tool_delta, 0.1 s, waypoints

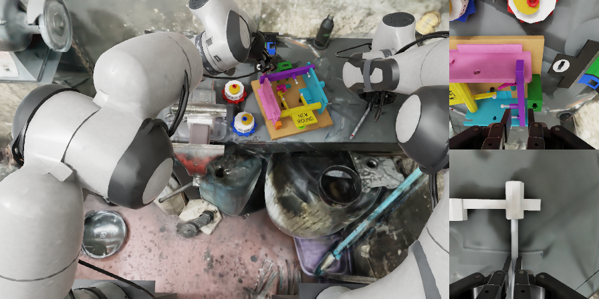R 489 905 545, 22 97 -10, 79 -23 -57, 8. L 144 774 611, 54 83 15, -27 0 96, 24. Camera 922, 1 92 39, 100 -1 0

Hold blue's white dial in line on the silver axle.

R500509462499498500492 L500500500499500501499
